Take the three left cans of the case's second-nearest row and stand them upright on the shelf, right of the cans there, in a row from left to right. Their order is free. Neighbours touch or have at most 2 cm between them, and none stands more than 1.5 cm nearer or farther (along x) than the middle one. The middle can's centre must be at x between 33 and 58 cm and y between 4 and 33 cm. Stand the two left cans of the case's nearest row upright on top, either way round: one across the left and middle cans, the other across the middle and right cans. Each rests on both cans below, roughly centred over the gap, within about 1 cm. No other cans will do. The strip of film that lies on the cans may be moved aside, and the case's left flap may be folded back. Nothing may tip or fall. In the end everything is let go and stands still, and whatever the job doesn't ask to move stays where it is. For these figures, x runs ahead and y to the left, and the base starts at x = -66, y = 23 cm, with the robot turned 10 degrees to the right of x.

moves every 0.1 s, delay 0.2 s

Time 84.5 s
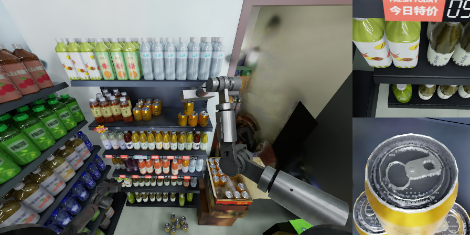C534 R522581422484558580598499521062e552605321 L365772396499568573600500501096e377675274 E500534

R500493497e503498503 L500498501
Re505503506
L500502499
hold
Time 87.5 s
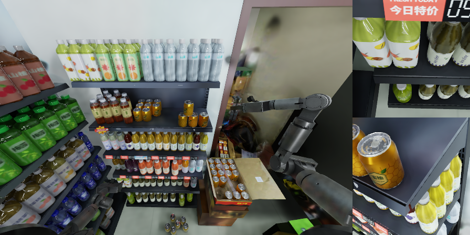C534 R589588398447548570584515553062e633631337 L366774396500568573600500500096e378675274 E500534

R523516468500494491500e541501488
R520515471499495492500e536500488
R517514474499495493500e531499489
R514511479499496495500e523500490
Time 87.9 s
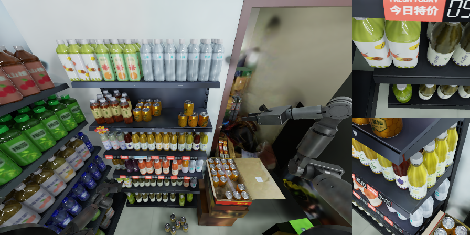C534 R599596382447555564578503562062e652632332 L366774396500568573600500500096e378675274 E500534

R510508485499498496500e516499493
R506504492e510499496
R503501497e504499498
hold
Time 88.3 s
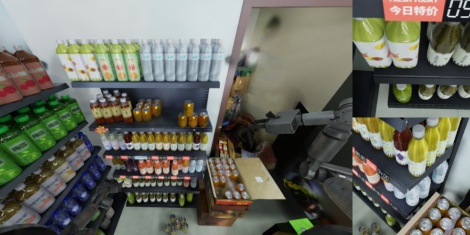C534 R602599377448558562577500564062e659632329 L366774396500568573600500500096e378675274 E500534

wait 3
R499500501500499500500e499500500
R496500503501497501500e497503499
R492500505501496502500e494507497
R489502508501494503500e492509496
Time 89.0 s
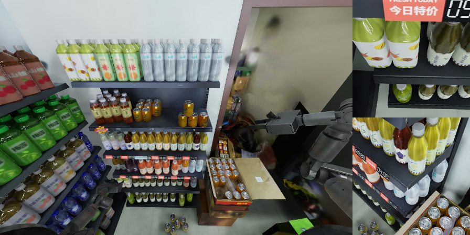C534 R602599377446558562575500566062e659633328 L366774396500568573600500500096e378675274 E500534

R487502512502492504500e489514493
R485504514503492506500e486517491
R484507517503492507500e484520488
R485511520503492507500e483521486
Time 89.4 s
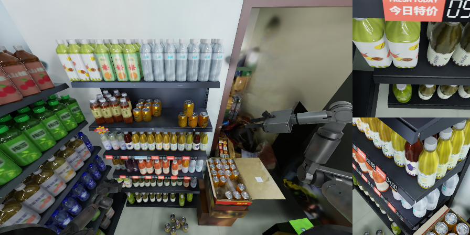C534 R596600382436551557568502573062e654639325 L366774396500568573600500500096e378675274 E500534

R487514523504493508500e481523483
R489521527505494509500e479526479
R492529529505496510500e479527475
R495537530504498510500e479526473
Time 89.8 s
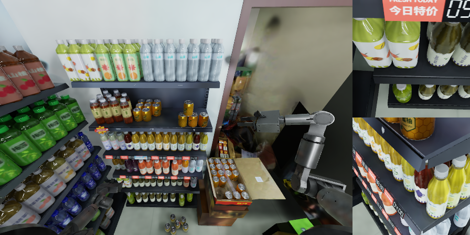C534 R591606393425539553559504581062e646648318 L366774396500568573600500500096e378675274 E500534

R499548529502501508500e479525471
R503558528502503507500e478525467
R505569525502505505500e478524464
R508581520500508504500e479523460
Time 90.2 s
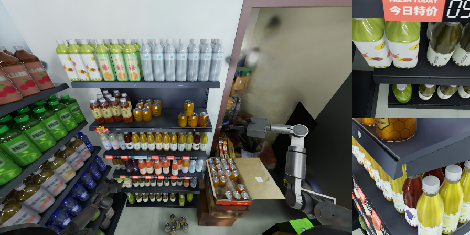C534 R591625406421525556559506580062e637660305 L366774396500568573600500500096e378675274 E500534

R510591512498508502500e480520459
R512599503497509499500e481517459
R512604493496510497500e482515457
R512608481495509495500e483512457
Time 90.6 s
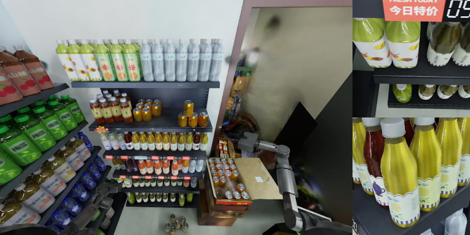C534 R596664413429524566569508572062e628668289 L366774396500568573600500500096e378675274 E500534

R512611470493509494500e484510457
R511606461492508493500e485507459
R510603452491506492500e487505461
R508595446491505491500e488503464
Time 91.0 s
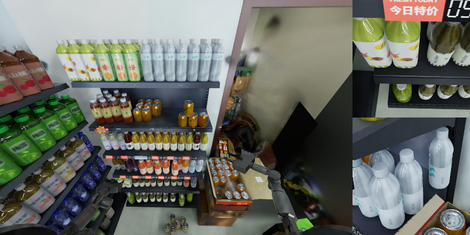C534 R602711402442536573580506560062e621673271 L366774396500568573600500500096e378675274 E500534

R506585444491504491500e489501466
R505573445491503492500e491500471
R503559450492502494500e493499476
R502547456494501495500e494499480
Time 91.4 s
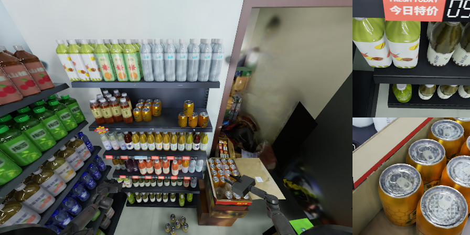C534 R605749379453553570584503554062e617674257 L366774396500568573600500500096e378675274 E500534

R501532468496500496500e496499486
R500518481497501498500e497499492
R500506493e498499497
hold
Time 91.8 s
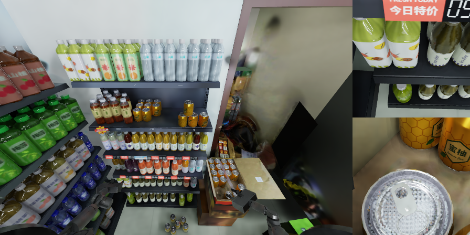C534 R606764364457561567585502553062e614674250 L366774396500568573600500500096e378675274 E500534

hold
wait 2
R500502500
R500503501
R500503501
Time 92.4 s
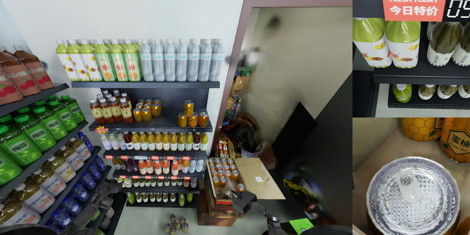C534 R606764364457561567585502553062e614673250 L366774396500568573600500500096e378675274 E500534

R500503501
R500503501
R500503500
R500502500
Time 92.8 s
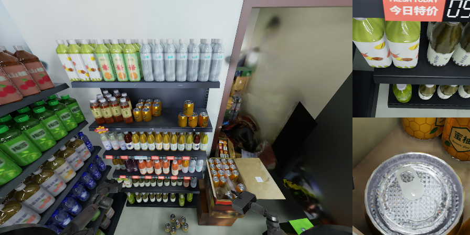C534 R605766364457561567585502553062e614674251 L366774396500568573600500500096e378675274 E500534

R500502500
R500502500
R500502501
R500502501
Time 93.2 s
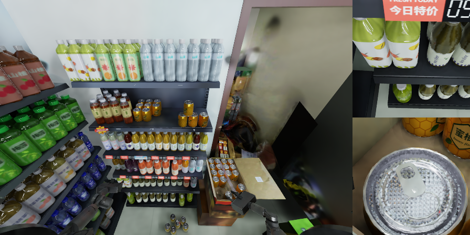C534 R605767364457561567585502553062e614674252 L366774396500568573600500500096e378675274 E500534

R501502500
R501502500
R500502500
hold
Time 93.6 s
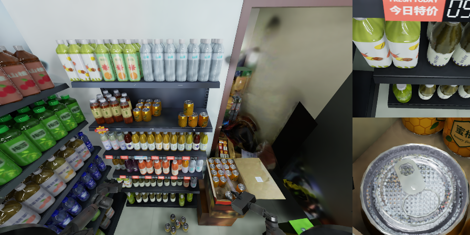C534 R605768364457561567585502553062e614674253 L366774396500568573600500500096e378675274 E500534

R500501500
R500502500
hold
hold
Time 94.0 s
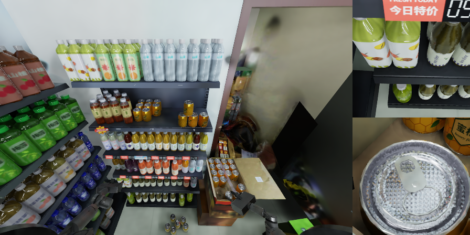C534 R605769364457561567585502553062e615674253 L366774396500568573600500500096e378675274 E500534

hold
hold
R500500500500499500460
R500500500500499500460
R500500500500500500460
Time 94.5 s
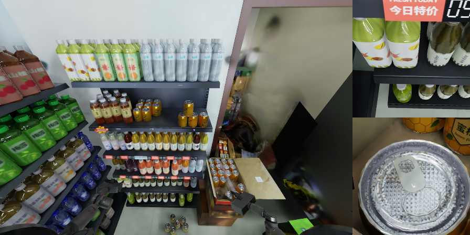C534 R605769364457561567585502553057e615674253 L366774396500568573600500500096e378675274 E500534

R500499500500500500460
R500499500500500500460
R500492500
R500484501
